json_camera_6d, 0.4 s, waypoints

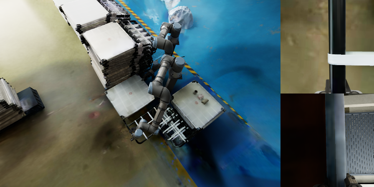R 28 -182 1852, -69 67 -28, -5 -43 -90, 20. L -68 528 1540, -18 45 87, 81 -44 39, 19. Camera 1934, 2 -45 -89
{"right": {"position": [0.028, -0.182, 1.852], "rotation": [0.723, 0.604, -0.334, -0.053, -0.433, -0.900], "gripper": 0.020}, "left": {"position": [-0.068, 0.528, 1.540], "rotation": [-0.562, -0.776, 0.285, 0.807, -0.439, 0.394], "gripper": 0.019}}

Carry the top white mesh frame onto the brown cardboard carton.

{"right": {"position": [0.028, -0.208, 1.813], "rotation": [0.727, 0.636, -0.259, -0.007, -0.370, -0.929], "gripper": 0.000}, "left": {"position": [-0.067, 0.511, 1.517], "rotation": [-0.565, -0.750, 0.344, 0.812, -0.433, 0.391], "gripper": 0.000}}
